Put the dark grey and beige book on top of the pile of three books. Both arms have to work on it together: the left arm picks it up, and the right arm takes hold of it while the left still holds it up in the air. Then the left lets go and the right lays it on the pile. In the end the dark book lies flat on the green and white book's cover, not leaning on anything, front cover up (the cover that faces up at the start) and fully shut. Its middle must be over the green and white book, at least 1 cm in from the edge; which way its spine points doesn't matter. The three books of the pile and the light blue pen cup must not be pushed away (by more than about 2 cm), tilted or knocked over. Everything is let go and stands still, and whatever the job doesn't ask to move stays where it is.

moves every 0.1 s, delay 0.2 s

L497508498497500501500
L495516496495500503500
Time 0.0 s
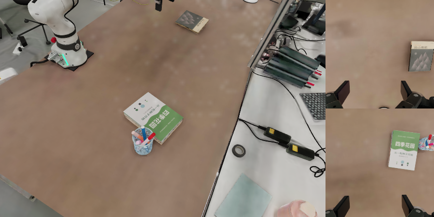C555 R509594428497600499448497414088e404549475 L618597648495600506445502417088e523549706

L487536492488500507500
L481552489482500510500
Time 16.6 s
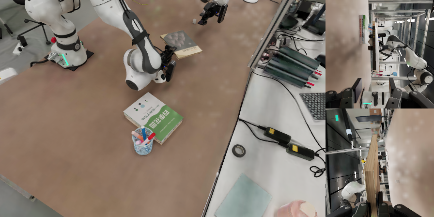C555 R526673468565505575492600501013e426569449 L570668544441500419501400500051e555591673

R448503434499532506490 L498498503
R449503433499532506490 L500499502
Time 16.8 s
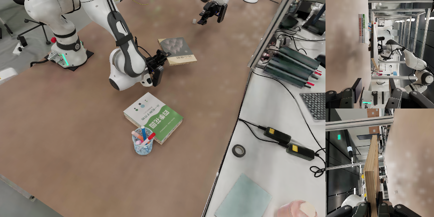C555 R518674457577508563489599502013e420565449 L569668544441500419501400500051e555590673

R450502433499532505490
R450502433499532505490
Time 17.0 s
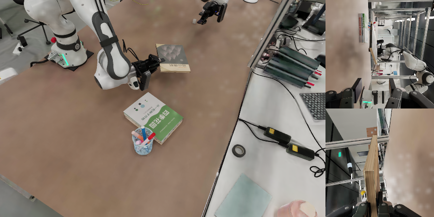C555 R510676446587511548486599504013e415562450 L568668545441500420500400500051e555590674

R451502432500532505490
R451503432500532505490
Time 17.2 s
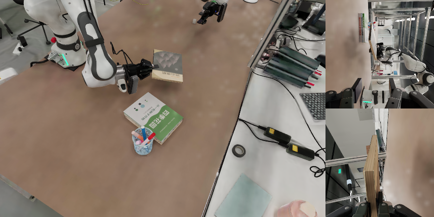C555 R503678435594513532484599506013e410559450 L569668545441500420500400500051e555589674

R453502433500531505490
R454502434499530504490
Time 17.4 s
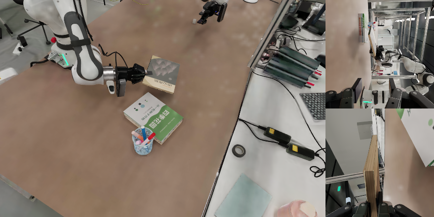C555 R495680424598516514482598509013e407558451 L569668545441500420500400500051e555589674

R461501442499526504490
R467500450499522503490
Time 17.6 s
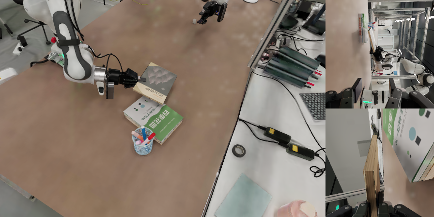C555 R488681413598519497481597512013e404556451 L569667545441500420500400500051e555589674

R477498464499515502490
R485496474499510501490
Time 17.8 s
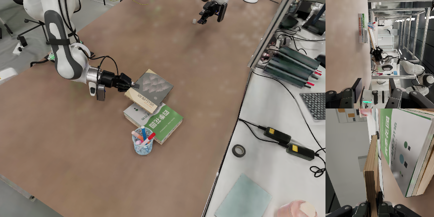C555 R481683405596521484481597514013e402556452 L569667545441500420500400500051e555589674

R493495485499505501490
R498494491
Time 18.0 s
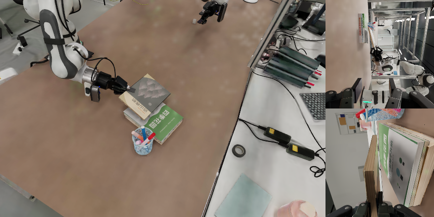C555 R478683400595522477481597516013e401555452 L569667545441500420500400500051e555589674

R501494495
R502494496
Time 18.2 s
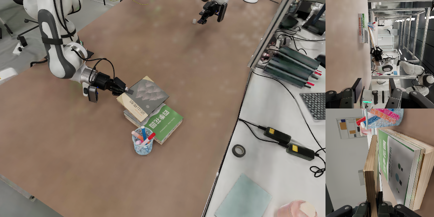C555 R477683399594523475481597516013e401555452 L569667545441500420500400500051e555589674

R502494496
R502495497
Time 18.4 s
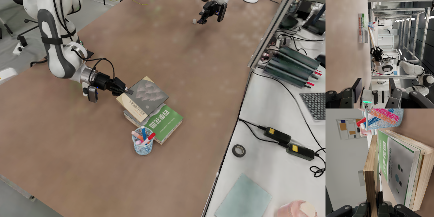C555 R477683399594523475481597516013e401555452 L569667545441500420500400500051e555589674

R502496497
R502498498
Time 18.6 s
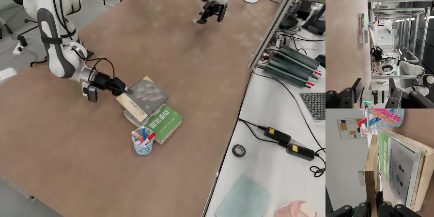C555 R477682399594522474481597515013e400555453 L569667545441500420500400500051e555589674

hold
R502501500
